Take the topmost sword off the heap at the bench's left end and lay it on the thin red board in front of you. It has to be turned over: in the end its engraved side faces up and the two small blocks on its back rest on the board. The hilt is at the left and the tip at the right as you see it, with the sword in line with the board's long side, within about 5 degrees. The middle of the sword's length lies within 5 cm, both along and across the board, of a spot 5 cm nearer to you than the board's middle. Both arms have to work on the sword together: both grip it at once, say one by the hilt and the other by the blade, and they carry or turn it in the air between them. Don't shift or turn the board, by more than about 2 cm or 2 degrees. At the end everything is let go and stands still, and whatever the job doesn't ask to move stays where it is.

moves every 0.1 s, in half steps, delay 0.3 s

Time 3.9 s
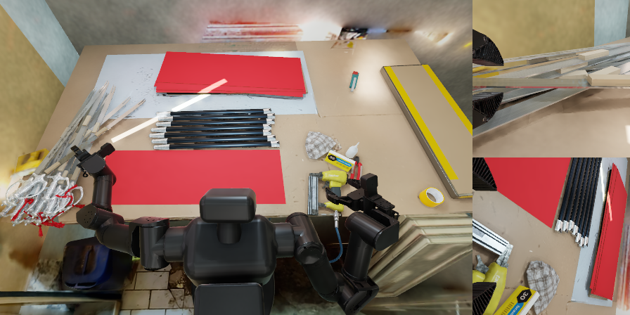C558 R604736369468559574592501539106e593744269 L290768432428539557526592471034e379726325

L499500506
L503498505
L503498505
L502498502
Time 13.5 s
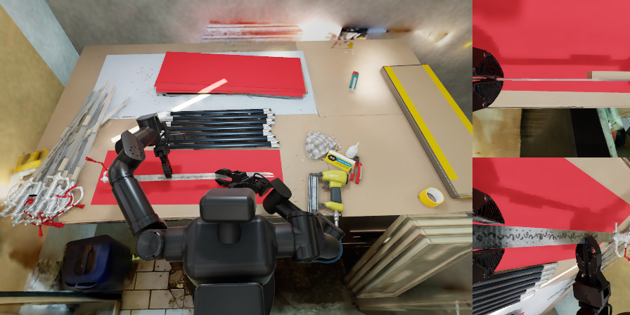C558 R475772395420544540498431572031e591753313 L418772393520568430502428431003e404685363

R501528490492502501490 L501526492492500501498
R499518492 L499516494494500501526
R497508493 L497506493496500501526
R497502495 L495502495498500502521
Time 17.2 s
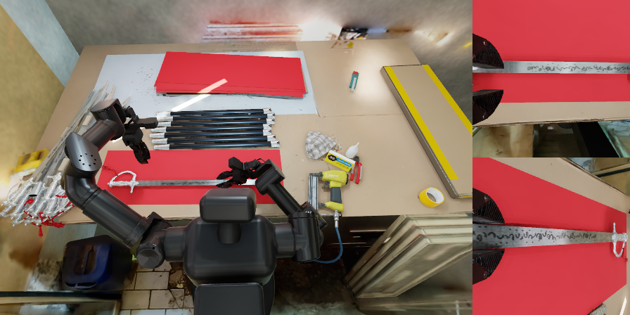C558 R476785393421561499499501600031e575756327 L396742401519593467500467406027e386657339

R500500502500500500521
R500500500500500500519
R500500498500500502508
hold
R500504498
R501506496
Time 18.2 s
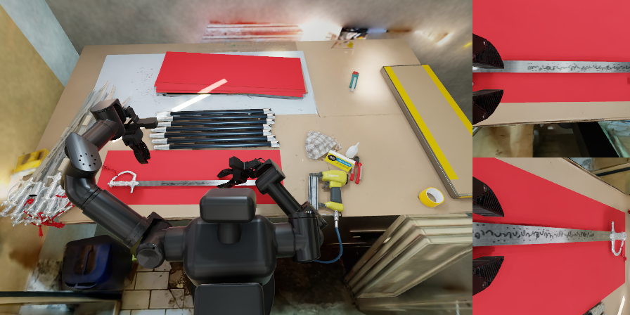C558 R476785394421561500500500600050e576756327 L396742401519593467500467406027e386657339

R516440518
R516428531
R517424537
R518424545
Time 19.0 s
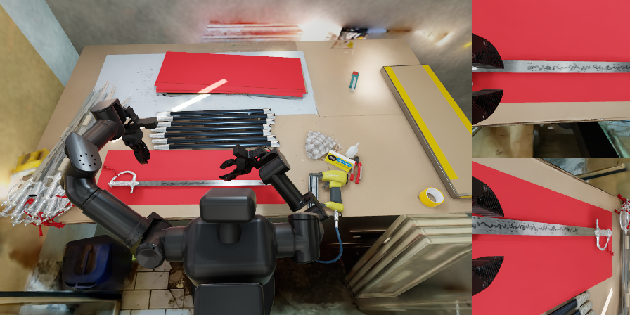C558 R481767399421561498499502600050e577751336 L396742401519593467500467406027e386657339

R504480515
R499494504
R500494502
R500494502
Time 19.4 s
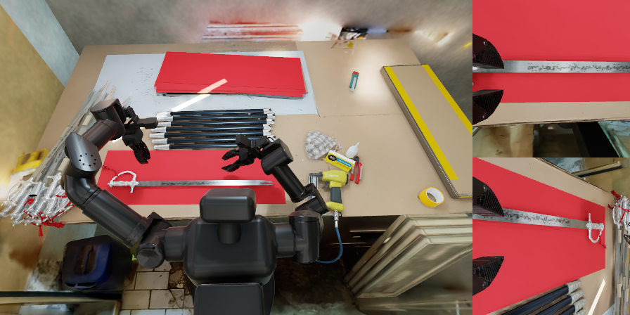C558 R484758405421561499500501600050e577747342 L396742401519593467500467406027e386657339

R500494502
R500496502
hold
hold
hold
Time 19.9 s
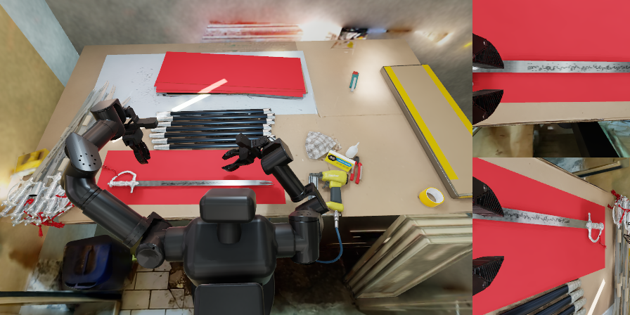C558 R484758406421561499500500600050e577747343 L396742401519593467500467406027e386657339

hold
hold
hold
hold
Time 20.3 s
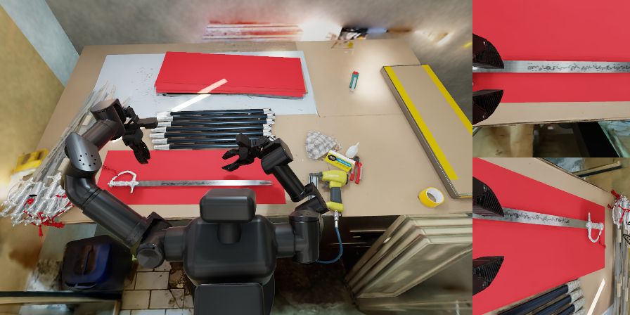C558 R484758406421561499500500600050e577747343 L396742401519593467500467406027e386657339

hold
hold
hold
hold
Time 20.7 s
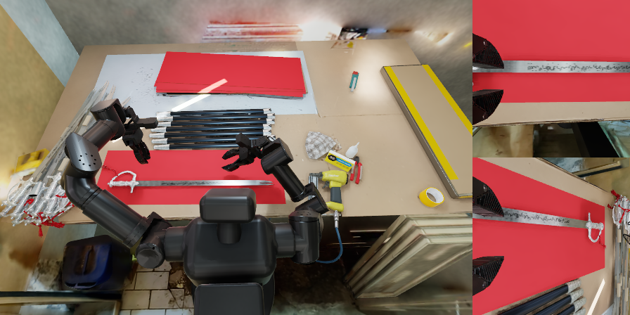C558 R484758406421561499500500600050e577747343 L396742401519593467500467406027e386657339

hold
hold
hold
hold
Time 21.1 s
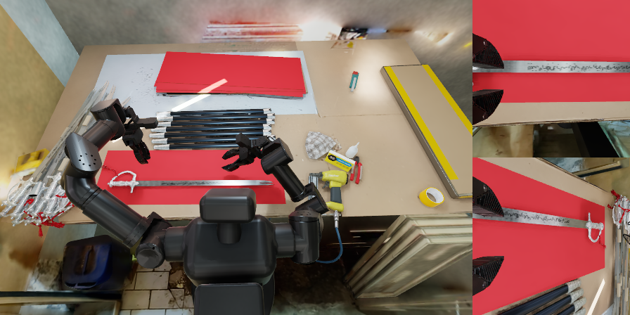C558 R484758406421561499500500600050e577747343 L396742401519593467500467406027e386657339

done
